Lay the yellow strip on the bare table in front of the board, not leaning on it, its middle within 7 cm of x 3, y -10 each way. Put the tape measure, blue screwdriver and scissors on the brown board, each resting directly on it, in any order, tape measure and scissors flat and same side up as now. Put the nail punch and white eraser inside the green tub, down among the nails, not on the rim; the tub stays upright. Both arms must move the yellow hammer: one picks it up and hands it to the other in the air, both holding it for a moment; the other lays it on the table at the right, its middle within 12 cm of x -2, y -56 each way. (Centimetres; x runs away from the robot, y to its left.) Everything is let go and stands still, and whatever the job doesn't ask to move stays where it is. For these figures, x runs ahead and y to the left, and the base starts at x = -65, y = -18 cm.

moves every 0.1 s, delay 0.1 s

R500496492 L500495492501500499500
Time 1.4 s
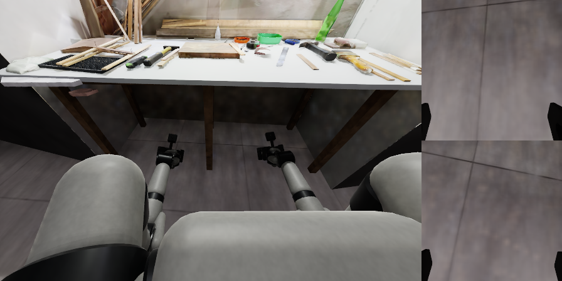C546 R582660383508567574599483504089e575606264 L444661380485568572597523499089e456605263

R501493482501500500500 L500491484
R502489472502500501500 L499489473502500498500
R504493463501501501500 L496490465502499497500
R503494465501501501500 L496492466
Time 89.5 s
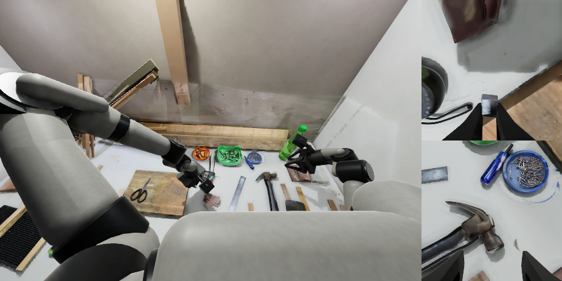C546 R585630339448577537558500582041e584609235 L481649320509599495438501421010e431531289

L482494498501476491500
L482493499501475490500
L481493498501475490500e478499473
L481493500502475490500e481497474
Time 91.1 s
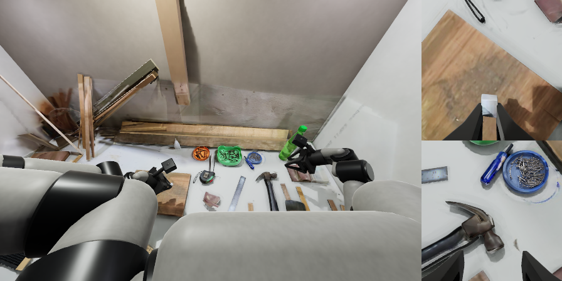C546 R584630339448577537557500582041e585610236 L462641320540587528555502416010e413532261

L551507529498502501500e508651447
L551515523495500502500e527645467
R500504501e498500499 L562515527494501503500e541637489
R500507500e496493496 L578510533494504503500e553630504
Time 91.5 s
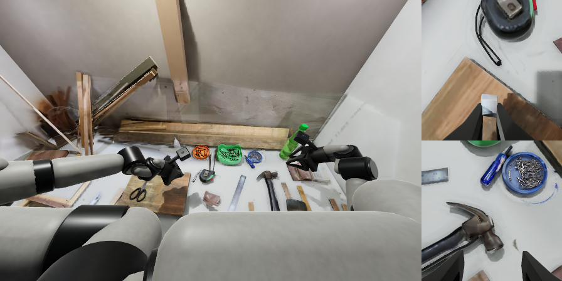C546 R581625337448577537558500582041e582608234 L469638329538588527555502416010e411544263

R500504499e491485495 L587508534495507503500e562628509
Re486478495 L576513530496508504500e564629498
R499497500e485470493 L553520526497505506500e558632481
R500495500e487464492 L546515529498503505500e553636470
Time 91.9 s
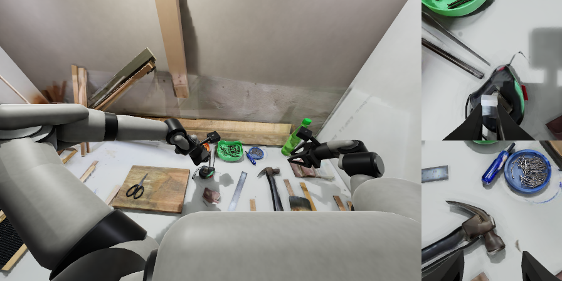C546 R586619340447576537557500582041e589606238 L503633346537591519549499413010e434538291

R500495500e487464492 L548508533500504504500e551638466
R500496500e487464492 L552506533500505503500e550639464
R501498500e486464491 L550507528499505504500e548636462
Re481465491 L548512533497503506500e556630468
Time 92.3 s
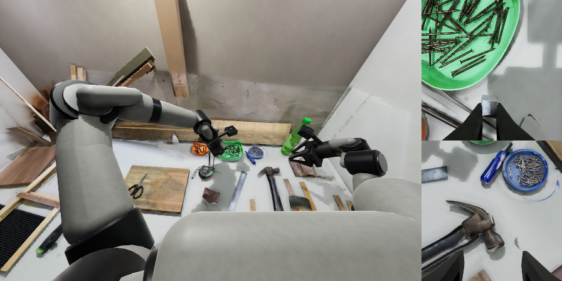C546 R587617340449577538558499581041e590606238 L519632357538591518544500410010e449537302

R498503499e476463490 L548518536496502509500e565623472
R499501499e476461489 L556520542496502509500e578619477
Re477461490 L557528541496503509500e581621476
Re477461490 L559537540495503509500e584623475
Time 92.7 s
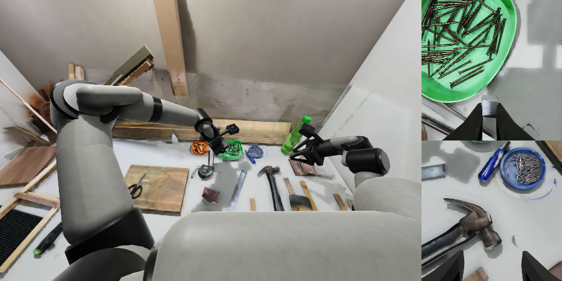C546 R581613340448577537558499582041e587603239 L513629357538591519545500410010e444535302

Re476461490 L559542540495503509500e586625474
Re476461490 L559548540495503509500e588627474
Re476461490 L559553540495503509500e590628473
Re476461490 L559557540495503509500e591629472
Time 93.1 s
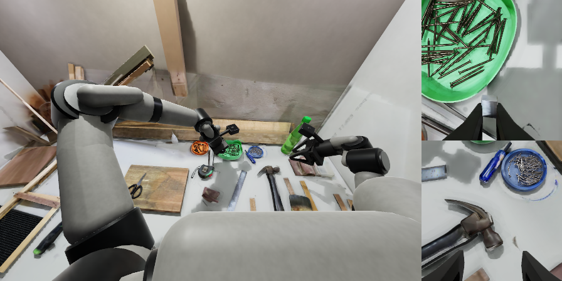C546 R581613340448577537558500582041e587603239 L513629357537591519545500410010e444535302

Re475461490 L559557540495503509500e591629472
Re475462490 L559557540495503509500e591629472
Re475462490 L559557540495503509500e591629472
Re475462490 L559557540495503509500e591629472
Re475462490 L559557540495503509500e591629472
Re475462490 L559557540495503509500e591629472
Re475462490 L559557540495503509500e591629472
Re475462490 L559557540495503509500e591629472
Re475462490 L559557540495503509500e591629472
Re475462490 L559557540495503509500e591629472
Re475462490 L559557540495503509500e591629472
Re475462490 L559557540495503509500e591629472
Re475462490 L559557540495503509500e591629472
Re475462490 L559557540495503509500e591629472
Re475462490 L559557540495503509500e591629472
Re475462490 L559557540495503509500e591629472
Re475462490 L559557540495503509500e591629472
Re475462490 L559557540495503509500e591629472
R500502500e475462490 L559557540495503509500e591629472
Re475462490 L559557540495503509500e591629472
Re475461490 L559557540495503509500e591629472
Re475461490 L559557540495503509500e591629472
Re475462490 L559557540495503509500e591629472
Re475462490 L559557540495503509500e591629472
Re475461490 L559557540495503509500e591629472
L494499496500500499500
L487496491
L475490483501500498500e476482485
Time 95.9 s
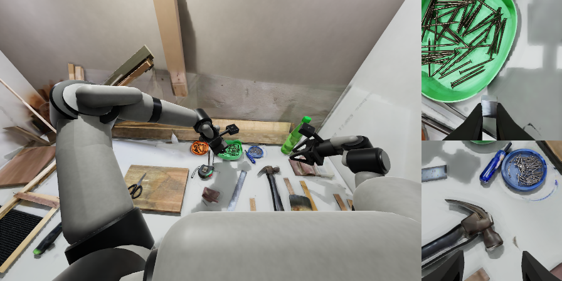C546 R581613340448577537558499582041e587603239 L512629355538591519544500410010e441533300

L468484481502500497500e469477479
L463478480503500496500
L462475479504500495500
L459477474502499494500e456487455
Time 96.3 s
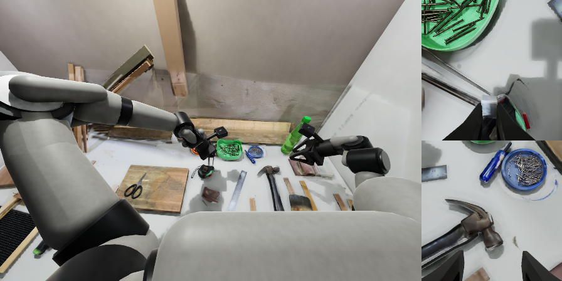C546 R581613340448577537558499582041e587603239 L495623344542588520543500410010e426527287

L460477473502499494500e457492448
L463473476504500494500
L464472477504501494500
L467475478503500494500
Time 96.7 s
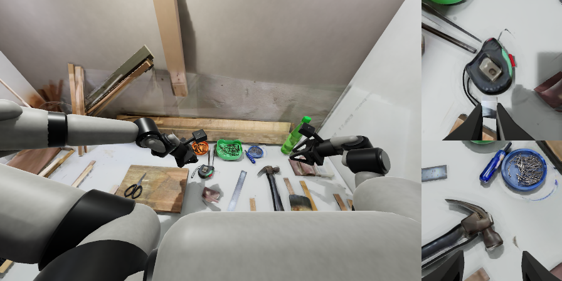C546 R581613340448577537558499582041e587603239 L479617333546586521542500409010e413533266

L471474480504499493500e490602401
L467486477502496495500e503576416
L468503472496495496500e509546438
L487504484497498497500
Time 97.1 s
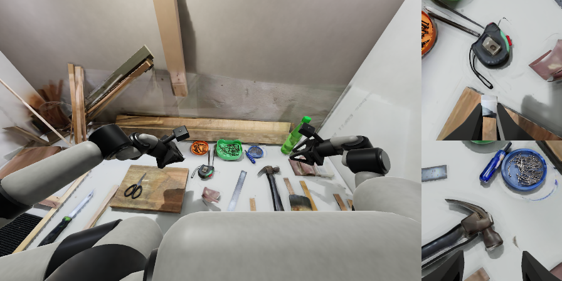C546 R581613340448577537557499582041e587603239 L469609327552582524543500410010e408556240

L498499496
hold
hold
L501500498
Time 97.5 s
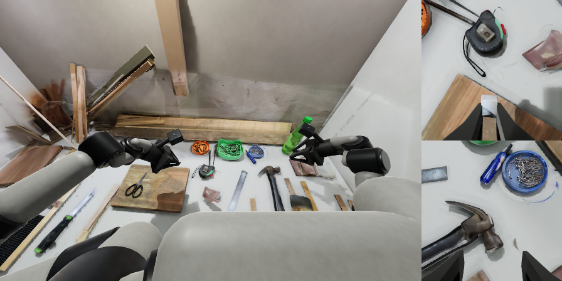C546 R587617336448577538558499581041e592607234 L474613323553582524542500409010e414563233

L501500498
hold
hold
hold
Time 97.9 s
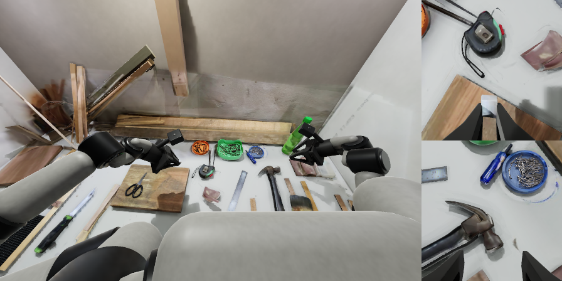C546 R587617336448577538558499581041e592607234 L475613323553582524541500409010e414563232

hold
L499501501e500501501
L494501505500497500500e500502501
L488500511501495500500e500504501
L480499516501492499500e500506500
L474496521502489498500e501507500
L468496525502486497500e501509500
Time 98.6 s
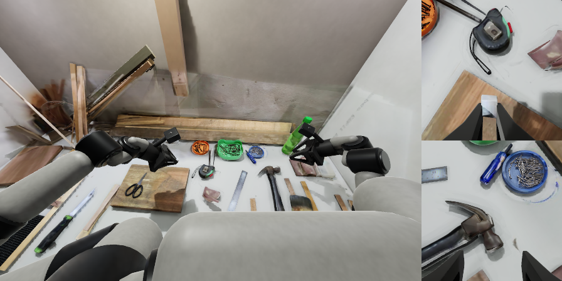C546 R587617336448577538558499581041e592607234 L468612328552580529550499414010e414565232

L465498526502485497500e502511501
L462498528503484496500e502512503
L462498530503484495500e503514505
L464501529501484494500e504516508
